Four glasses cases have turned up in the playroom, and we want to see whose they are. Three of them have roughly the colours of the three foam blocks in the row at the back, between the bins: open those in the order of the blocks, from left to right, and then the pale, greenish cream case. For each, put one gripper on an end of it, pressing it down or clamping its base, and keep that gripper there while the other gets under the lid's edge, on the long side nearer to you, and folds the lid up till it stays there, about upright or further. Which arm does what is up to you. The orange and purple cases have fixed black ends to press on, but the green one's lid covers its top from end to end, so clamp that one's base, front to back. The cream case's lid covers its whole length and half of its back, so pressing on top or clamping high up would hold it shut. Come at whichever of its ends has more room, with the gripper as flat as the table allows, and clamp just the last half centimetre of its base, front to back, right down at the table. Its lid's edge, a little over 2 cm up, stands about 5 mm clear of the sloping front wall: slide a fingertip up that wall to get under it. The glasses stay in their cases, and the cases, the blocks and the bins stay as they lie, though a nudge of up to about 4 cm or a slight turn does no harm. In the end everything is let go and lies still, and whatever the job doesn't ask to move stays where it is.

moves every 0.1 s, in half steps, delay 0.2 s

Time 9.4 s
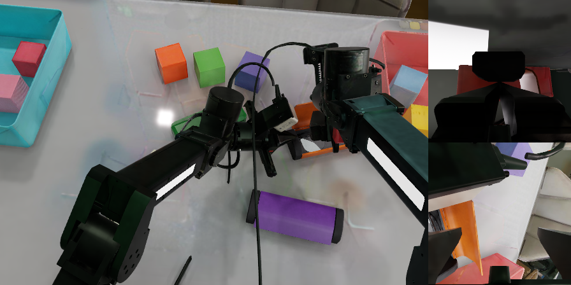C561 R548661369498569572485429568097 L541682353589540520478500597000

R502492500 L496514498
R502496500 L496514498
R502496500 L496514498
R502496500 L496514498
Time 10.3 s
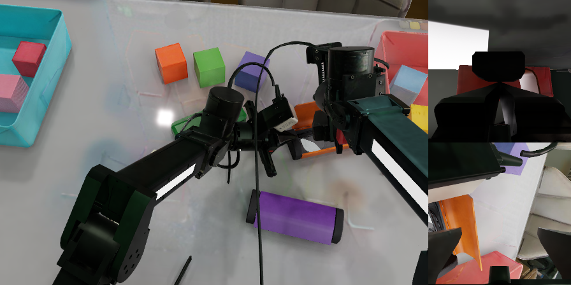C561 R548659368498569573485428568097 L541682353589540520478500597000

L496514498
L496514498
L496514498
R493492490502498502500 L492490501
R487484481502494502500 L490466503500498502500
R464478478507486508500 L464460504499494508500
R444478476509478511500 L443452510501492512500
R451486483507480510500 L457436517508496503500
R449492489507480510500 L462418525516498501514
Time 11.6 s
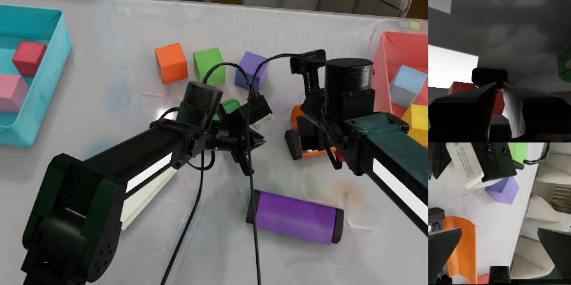C561 R536655362478563574481422560097 L523683352575561525465505594007

R445500492509478511500 L455440521510500505515
R441502494509476511500 L453444523510500505529
R437512492509474513500 L449448524509500507527
R443516492507478512500 L456448525508500505514
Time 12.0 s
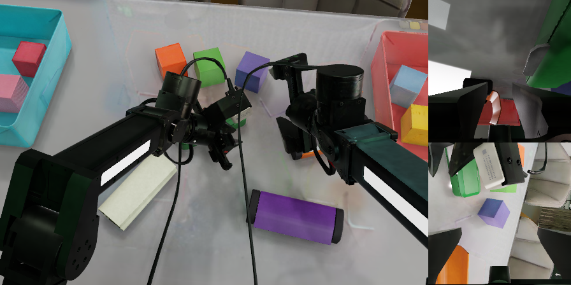C561 R526654360462556574480417552097 L509682353566571526460504592036

R441520492507476512500 L454448527508500505528
R437520492509474513500 L450448529508502505527
R443520494507476512500 L458450529508502503515
R445524494507478512500 L460454531508502503507
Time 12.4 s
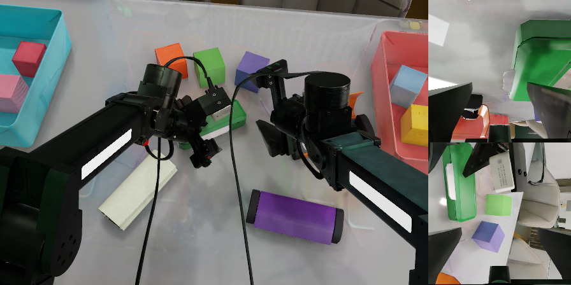C561 R516657359448549570479413545097 L496682353555580524457503590075

R452526497507482512500 L468458528508504501505
R456526497507484510500 L476462526508504499500
R464522498507486508500 L482466525508504497500
R472512500505488508500 L494464526510504495500
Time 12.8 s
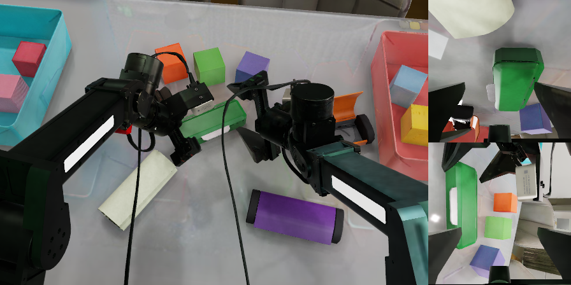C561 R507662358436543564480411540097 L485682355546586521455503589087

R480514499504492506500 L502464528512504493500
R486516499502496504500 L506466528513504491500
R488516501 L508466530513504489500
R488516499500496502500 L508464532513504489500
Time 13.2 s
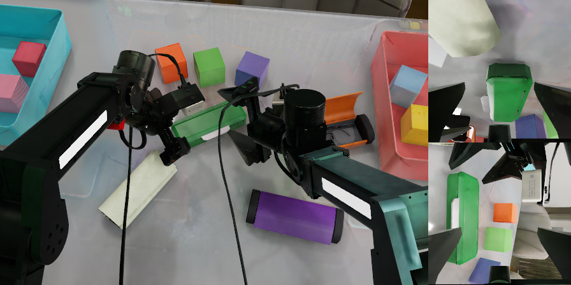C561 R503665358431539562481409536097 L480683354542589518455503589087

R488516499 L508464530513504489500
R488518499 L508464530515504489500
R490514499 L510464529515504489500
R492508499 L514462531515504489500
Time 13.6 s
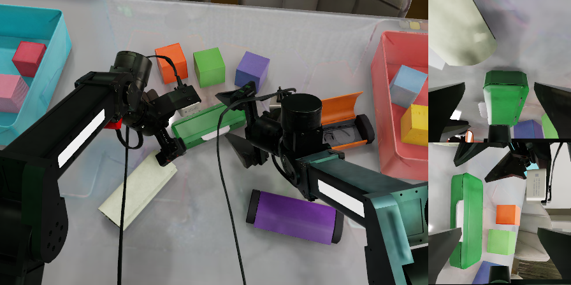C561 R502668358431539561481409536097 L478685354540590516455504589087

R494504500 L518462529515504487500
R494504500 L520458529515504487500
R494504498 L522458531517504487500
R494502498 L522458531517504487500
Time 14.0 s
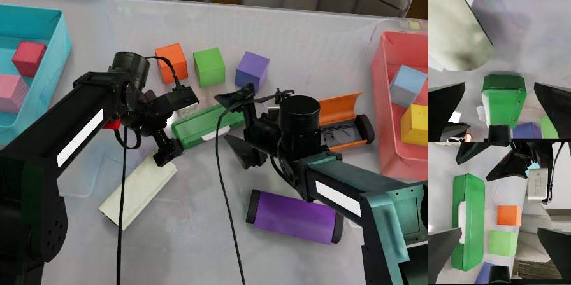C561 R502669358430538561481409535097 L477685354539591516455504589087

R496500500 L522458531517504487500
L518462523513504489500
L513470517509502491500
L507486508504502496500
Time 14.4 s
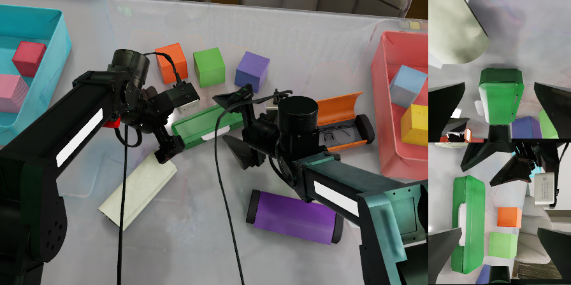C561 R501670358430538560481408535097 L478683357542589519455502590087

L502496502
hold
hold
hold
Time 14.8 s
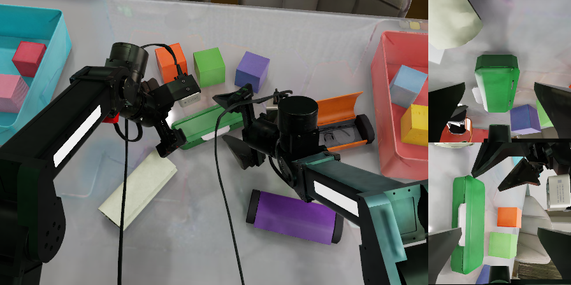C561 R501670358430538560481408535097 L480680358545587522456500590087

hold
R500504498 L502512500
R502506498500498500500 L504522500
R502508498 L506536502
R502506500 L508544501
R504504502 L508540501500498500496
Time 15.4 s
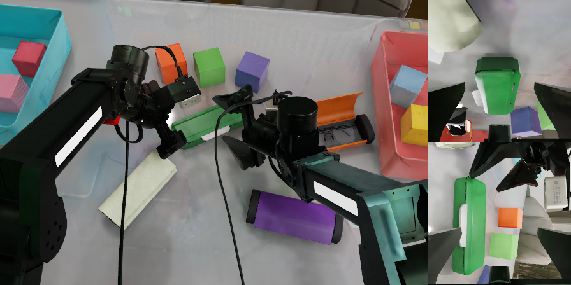C561 R501670357429538560481409536097 L480682358545587521457500590087

R504504500 L506532502
R504516502 L504520504502498500486
R502530502 L502514504502500500488
R501530508 L502508502500500500472
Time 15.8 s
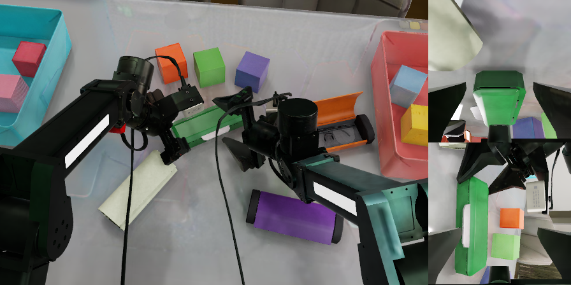C561 R501672357429538560481408536097 L481689358545587521457501590081

R497518514 L502506500500498500477
R493502520 L502502500500498500487
R491500521 L502502502500500500487
R493502515 L502502500500500500487
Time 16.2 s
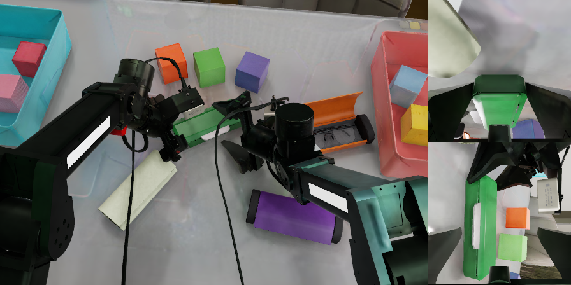C561 R500676359429538560481408536097 L481690358545587522457500590064

R493502511 L502502500
R496492506
R500482502
R500474502
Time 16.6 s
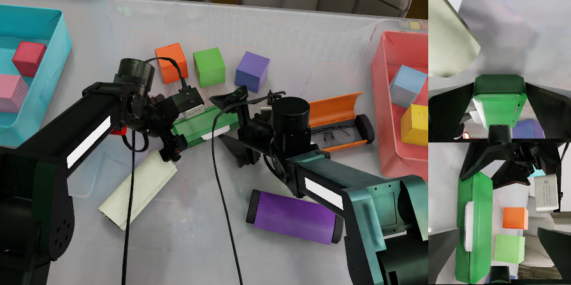C561 R499676362429537559481408535097 L481690359545587522456500590064

R498466506
R497462512
R491450517
R486440525506500502500
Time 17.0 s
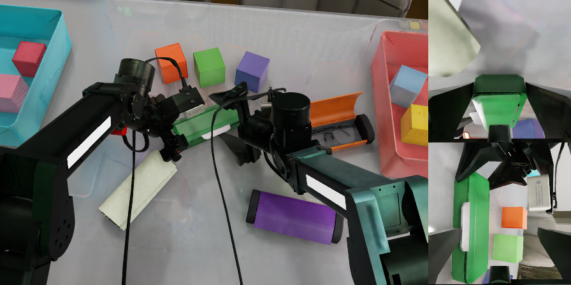C561 R499674362429539559480409537097 L481690359546586522456500590064

R482438533508500501500
R481446537508500501500 L500502496
R483462539 L500502496
R483480537 L500502496
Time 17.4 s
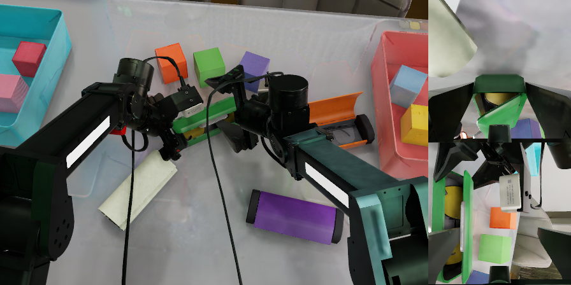C561 R497666366429538559481409536097 L481690359545586523455500589064

R482490535
R484496531
R486500529
R490504523
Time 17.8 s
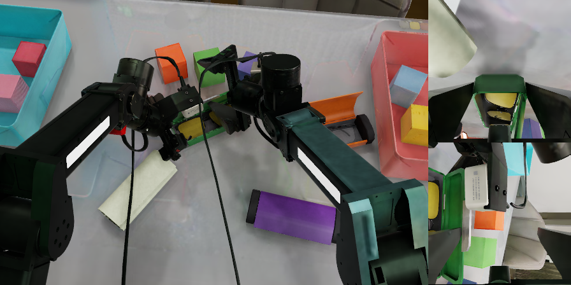C561 R493661374428537559481408534097 L481690359545586523456500590064

R493504519
R497506512
R498504506
R505500492
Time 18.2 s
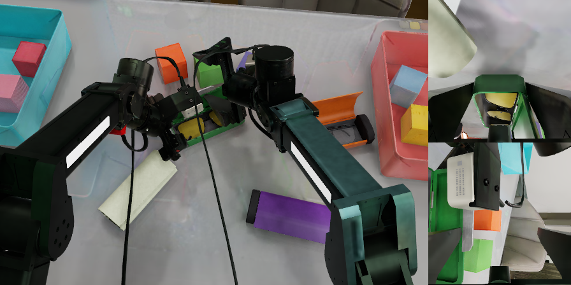C561 R491661377428537559481408534097 L481690359545586522456500590064

R511496481
R507488487
R508474493
R507476491
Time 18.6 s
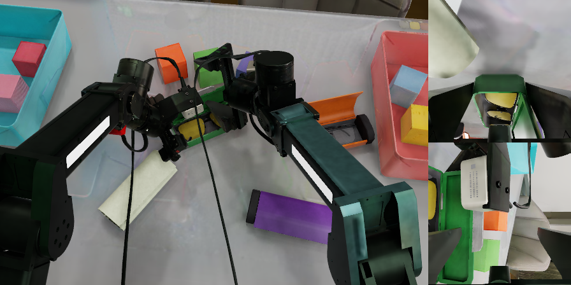C561 R492663375429539559481409537097 L481690359545586522456500590064

R509480491
R510482493
R510482493
R509482491
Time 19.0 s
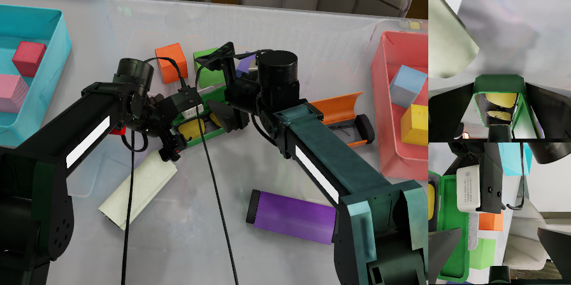C561 R493660373429538559481409536097 L481690359545586522456500590064

R509482491
R508486497
R506490502
R504492502
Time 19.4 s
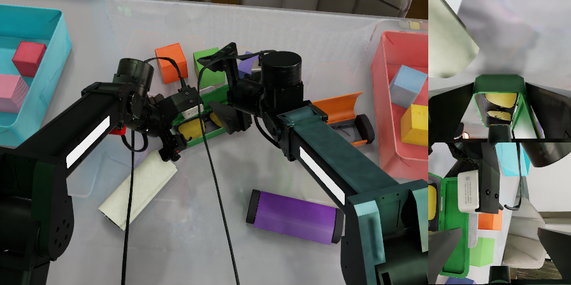C561 R494658371429538559481409536097 L481690359545586522456500590064

R502494500
R502494500
R502494502
R502496502
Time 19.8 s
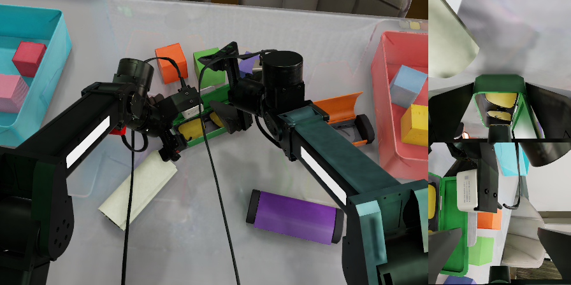C561 R494658371429538559481408536097 L481690359545586522456500590064

hold
hold
hold
hold
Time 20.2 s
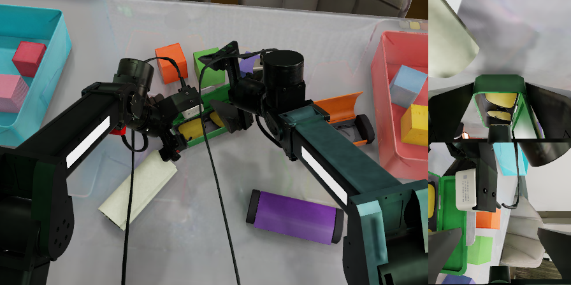C561 R494657371429537560481408535097 L481690359545586522456500590064

hold
R501494490 L500500500500500502514
R503490480500502500500 L500500500500500502509
R515486461500510498500 L498498500500500500515
R526488444500518498500 L502492502502500498509
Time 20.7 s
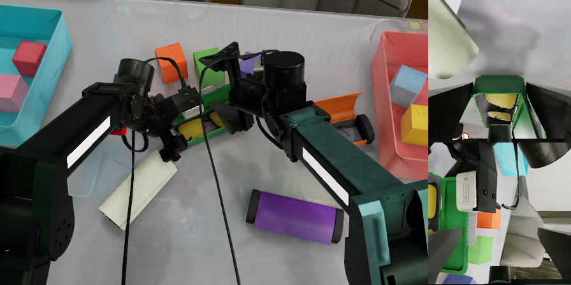C561 R495657370429538560481408535097 L481691359545587522456500590069

R517490461500514500500 L498490502502500498506
R519494463500516502500 L492482499
R528504446498522500500 L485474493
R523502452500520500500 L486476495
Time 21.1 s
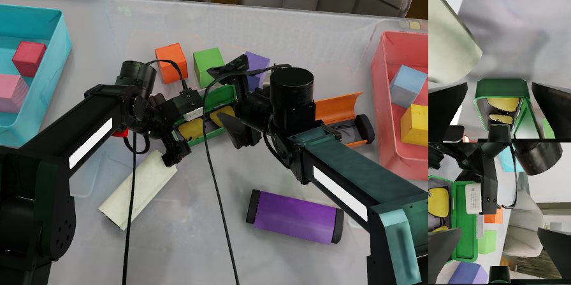C561 R499655361435539565482409537097 L481691358544587521456500590081

R521498458502520500500 L481464483502504498500
R525502452500522500500 L476450466500508496500
R527506452498522500500 L474442466502510494500
R525506452500522500500 L491444461503516490496
